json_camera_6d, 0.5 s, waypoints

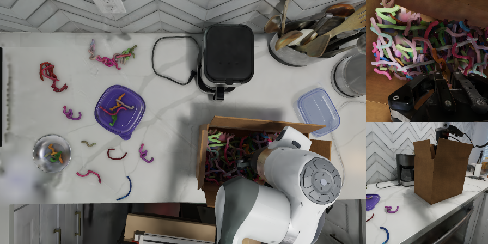R 197 101 740, -3 3 100, -98 19 -3, 15. Camera 967, 3 -3 -100
{"arm": {"position": [0.197, 0.101, 0.740], "rotation": [0.188, 0.982, -0.022, -0.982, 0.187, -0.034], "gripper": 0.015}}

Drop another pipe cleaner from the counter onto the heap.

{"arm": {"position": [0.175, 0.100, 0.700], "rotation": [0.179, 0.984, -0.022, -0.983, 0.179, -0.034], "gripper": 0.050}}
